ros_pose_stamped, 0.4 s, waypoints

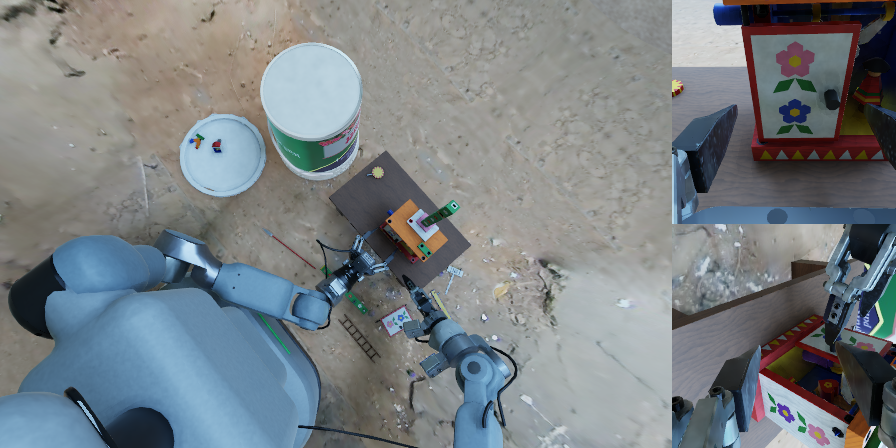R 409 -141 241, 15 74 -66, -2 67 75, 50. L 448 -15 215, 96 4 -26, 4 -100 -1, 80. Camera 274 3 1205, 9 11 -99, 77 -64 0
right_pose: {position: {x: 0.4095, y: -0.1415, z: 0.2413}, orientation: {x: 0.025, y: 0.910, z: 0.408, w: 0.073}}
right_gripper: {position: 0.0499}
left_pose: {position: {x: 0.4475, y: -0.0146, z: 0.2151}, orientation: {x: -0.794, y: -0.013, z: -0.607, w: 0.016}}
left_gripper: {position: 0.0799}

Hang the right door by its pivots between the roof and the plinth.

right_pose: {position: {x: 0.3790, y: -0.1919, z: 0.1936}, orientation: {x: -0.114, y: 0.961, z: 0.248, w: 0.049}}
right_gripper: {position: 0.0495}
left_pose: {position: {x: 0.4390, y: -0.0157, z: 0.2187}, orientation: {x: -0.794, y: -0.014, z: -0.608, w: 0.015}}
left_gripper: {position: 0.0807}
